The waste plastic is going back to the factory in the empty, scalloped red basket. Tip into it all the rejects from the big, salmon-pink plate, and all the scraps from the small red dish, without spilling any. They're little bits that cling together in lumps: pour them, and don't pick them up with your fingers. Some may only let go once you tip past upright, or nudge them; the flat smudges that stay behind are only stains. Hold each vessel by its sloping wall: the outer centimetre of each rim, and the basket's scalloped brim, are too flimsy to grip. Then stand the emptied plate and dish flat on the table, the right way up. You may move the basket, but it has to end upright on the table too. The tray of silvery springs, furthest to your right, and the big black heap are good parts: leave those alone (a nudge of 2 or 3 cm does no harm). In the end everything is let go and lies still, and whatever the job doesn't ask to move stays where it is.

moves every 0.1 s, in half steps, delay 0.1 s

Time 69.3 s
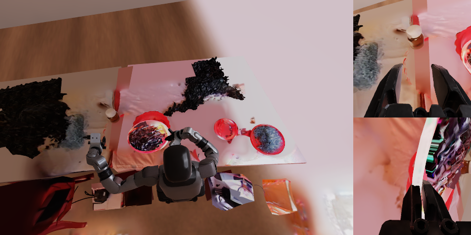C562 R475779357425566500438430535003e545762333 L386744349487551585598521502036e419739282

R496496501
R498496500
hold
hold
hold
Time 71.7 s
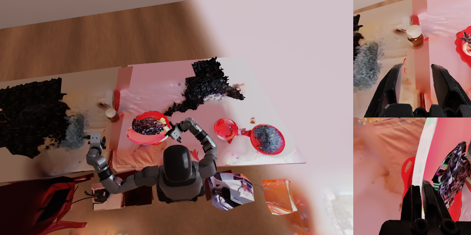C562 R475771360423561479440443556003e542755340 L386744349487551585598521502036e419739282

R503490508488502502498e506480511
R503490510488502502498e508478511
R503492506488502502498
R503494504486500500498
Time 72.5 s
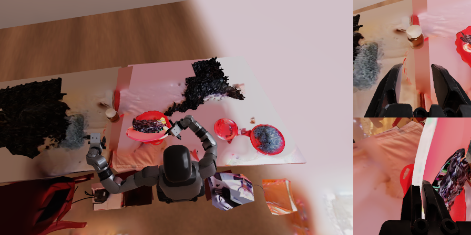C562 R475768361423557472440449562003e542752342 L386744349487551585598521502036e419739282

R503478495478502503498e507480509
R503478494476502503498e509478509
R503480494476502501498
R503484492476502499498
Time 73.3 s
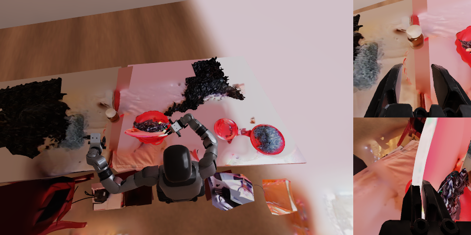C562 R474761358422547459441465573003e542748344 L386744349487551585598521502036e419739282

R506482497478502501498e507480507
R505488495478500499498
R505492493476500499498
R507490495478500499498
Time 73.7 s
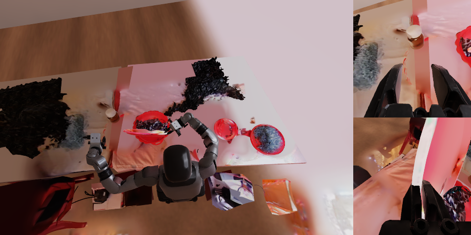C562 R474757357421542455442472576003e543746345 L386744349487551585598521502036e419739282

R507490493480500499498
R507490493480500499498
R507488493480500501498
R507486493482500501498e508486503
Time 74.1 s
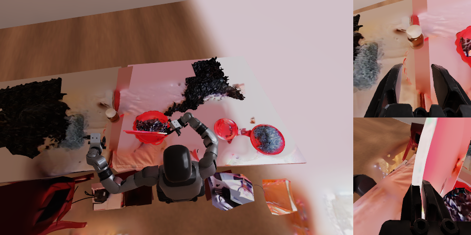C562 R474756355421537451442480579003e542746345 L386744349487551585598521502036e419739282

R507486495482500501498e511484505
R508482497484500498498
R508476499486498500498
R509462505490500497498
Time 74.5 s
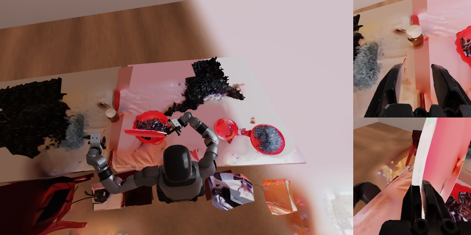C562 R474753354421532448442486580003e543743346 L386744349487551585598521502036e419739282

R509452507492500499498
R509440509492502499498
R511436507492500501498
R511456505492500499498
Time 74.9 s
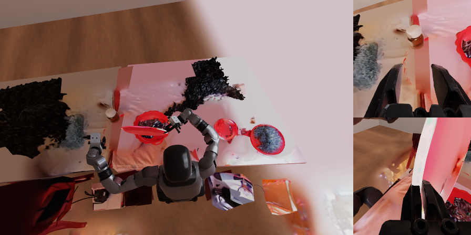C562 R473746355421531447442488580003e543740347 L386744349487551585598521502036e419739282

R511480505494502499498
R511494507494502499498
R509496505
R509496505
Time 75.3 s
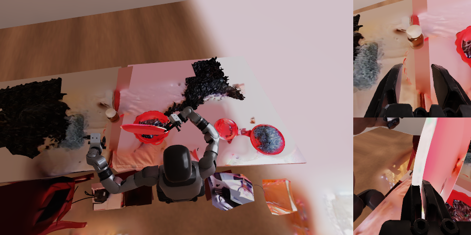C562 R474741355421531447442490580003e543737348 L386744349487551585598521502036e419739282

R509496505
R507498505
R505498503
hold
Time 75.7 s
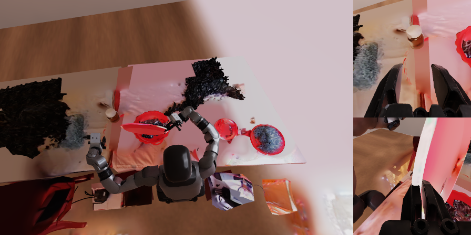C562 R475740355421530446442491581003e543737348 L386744349487551585598521502036e419739282

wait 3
R500502502502502502498e502502500
R501504508506504503498e504508497
R500506516513508508498e505516495
R501512524522512513498e505522493
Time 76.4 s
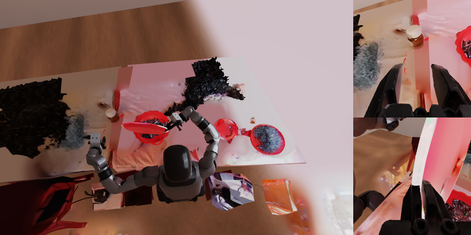C562 R475740356420529447443490581003e543737348 L386744349487551585598521502036e419739282

R503516534529516516498e509530489
R506516542535520519498e510536486
R511516549543524520498e510540482
R520518554547528520498e513544478
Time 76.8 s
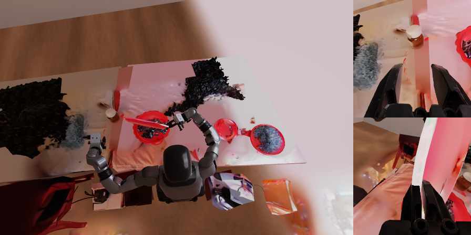C562 R476743363412527461454472584003e545743346 L386744349487551585598521502036e419739282

R528520557553532519498e515548474
R537522560557536516498e518550467
R546524558560538514498e517552461
R558530555562540508498e518550457
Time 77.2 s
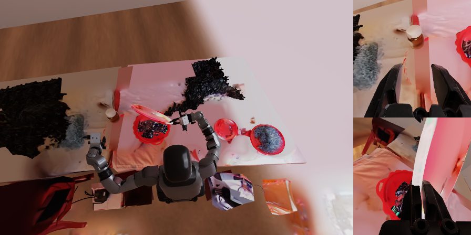C562 R482748373404524488476445580003e548752340 L386744349487551585598521502036e419739282

R569538547561542500498e519550451
R578546536559540492498e519548445
R582552525556538484498e518544441
R589560514553534476498e516538439
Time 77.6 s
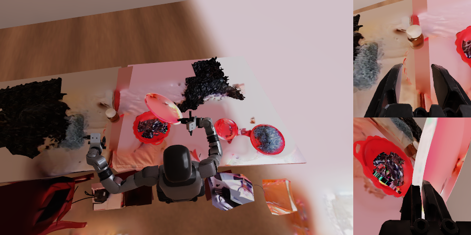C562 R496757381405523521495422562003e552761331 L386744349487551585598521502036e419739282

R591570499546530469498e515534435
R589576486539524462498e515530433
R587582472532520457498e513526432
R583586458524514454498e511520432
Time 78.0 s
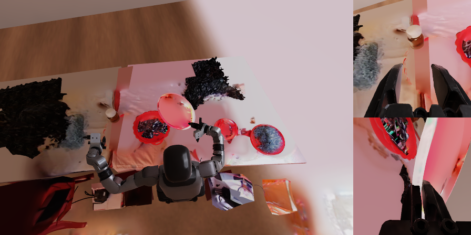C562 R514770381417532546489410543003e555767319 L386744349487551585598521502036e419739282

R580588449516510455498e509516434
R575586441508506456498e508512438
R568580436502502459498e506508443
R559574433497500462498e505504447
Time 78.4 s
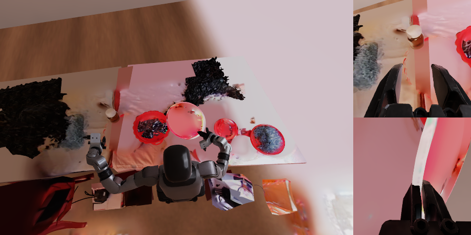C562 R529786372432548555469413538003e557770308 L386744349487551585598521502036e419739282

R549564435494498469498e504502453
R538552442492498475498e503500461
R528538454493496481498e502500471
R514526468494496489498e501500480
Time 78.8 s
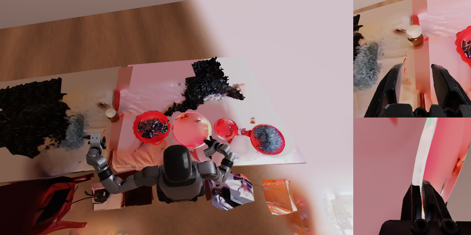C562 R539796363443562554455421541003e557770301 L386744349487551585598521502036e419739282

R501516480497496494498e500500488
R496510486
R494508489
R492506489
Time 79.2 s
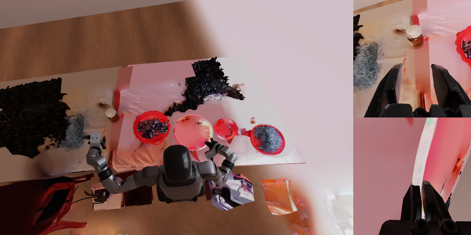C562 R541798361445564553451423542003e557770299 L386744349487551585598521502036e419739282

R492506489
R492506489
R493504493
R495502497
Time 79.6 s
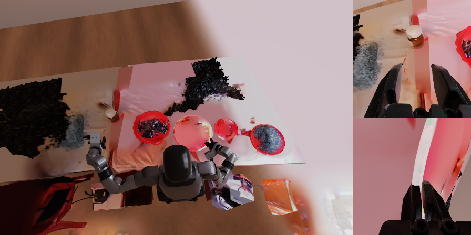C562 R540798360444565552451424542003e557770298 L386744349487551585598521502036e419739282

R498502498
hold
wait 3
R500512500
R500524500
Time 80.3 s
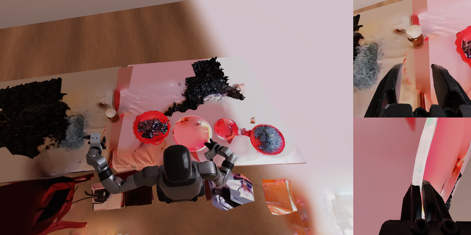C562 R540799359444564552451424541003e557770298 L386744349487551585598521502036e419739282

R502532500
R502528500
R502524498e511492494
R502514500e517490492
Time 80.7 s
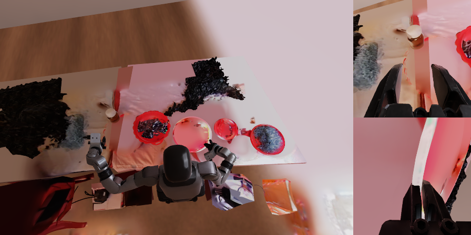C562 R540803359444564552451424542003e556771299 L386744349487551585598521502036e419739282

R500512500
R494504503500500502514
R500502500498500500512
R502502498498500500508
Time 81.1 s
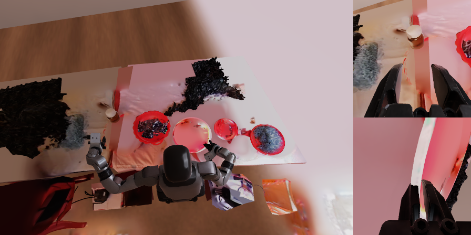C562 R540805359444564552451423541006e558770298 L386744349487551585598521502036e419739282

R502502498
R511496490e518488487
R518486485e524482481
R525472476498500500512
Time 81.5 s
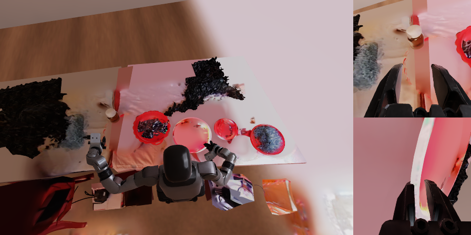C562 R541804358444565552451424542013e559768297 L386744349487551585598521502036e419739282

R526460472500500502512
R535446465502500502507
R537436464
R531434474
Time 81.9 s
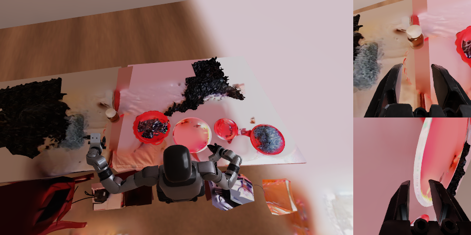C562 R547798353444565551451424543025e564764292 L386744349487551585598521502036e419739282

R522438483
R511460492e522468483
R506480499e511482490
R504494501
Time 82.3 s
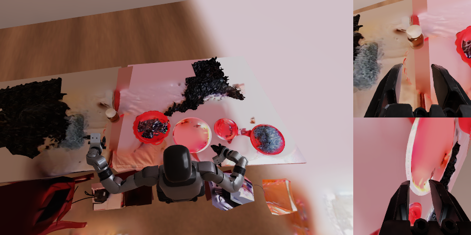C562 R550789350443564552451423541025e569757288 L386744349487551585598521502036e419739282

R504498499
R504500499
R506500499
R504500499
R504500499
hold
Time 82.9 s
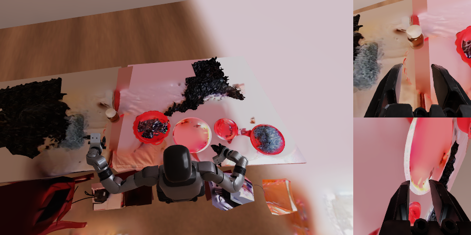C562 R550788350443563552451423541025e570757288 L386744349487551585598521502036e419739282

hold
hold
hold
hold
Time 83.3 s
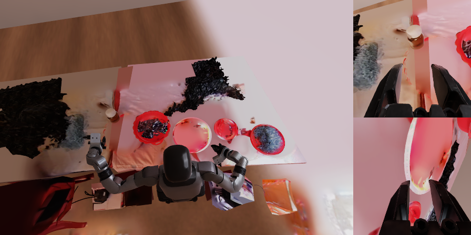C562 R550788350443564552451423541025e570757288 L386744349487551585598521502036e419739282

hold
hold
hold
hold
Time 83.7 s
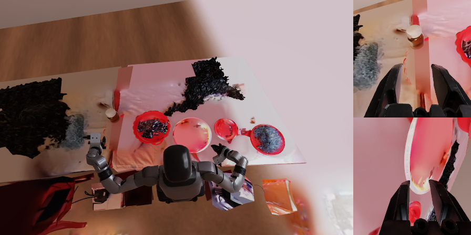C562 R550788350443564552451423541025e570757288 L386744349487551585598521502036e419739282

hold
hold
hold
hold
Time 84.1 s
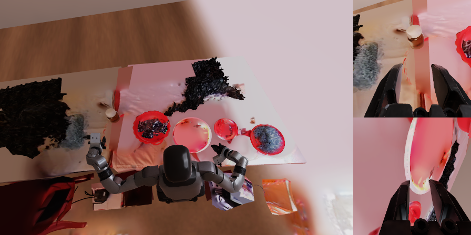C562 R550788350443564552451423541025e570757288 L386744349487551585598521502036e419739282

done
